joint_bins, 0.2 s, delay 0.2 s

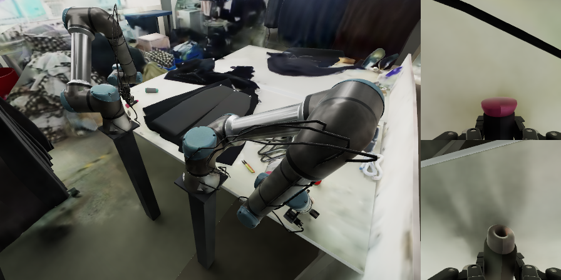R joints -4 -35 141 -204 -54 -76, 263 -690 32, 58 -15 -80, 25 97 0, 36. L joints 130 -45 115 -160 -90 33, 327 745 30, 0 0 -100, -11 99 0, 37. Camera -368 -633 847, 60 46 -66, 61 -79 -1

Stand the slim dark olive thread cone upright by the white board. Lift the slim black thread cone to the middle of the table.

128 121 130 134 128 128 0 128 124 128 132 128 128 0
